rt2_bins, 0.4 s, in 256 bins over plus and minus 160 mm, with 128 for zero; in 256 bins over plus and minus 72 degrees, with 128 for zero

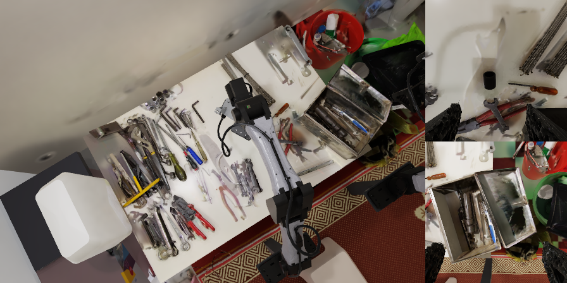R 274 -272 306, 44 1 -90, 0 -100 -1, 94. L 452 104 118, 2 -21 -98, 46 -86 20, 61. Camera 316 335 1032, 16 -10 -98, -53 -85 0

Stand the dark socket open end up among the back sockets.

0 128 128 128 128 128 128 0 127 128 127 128 128 128 89
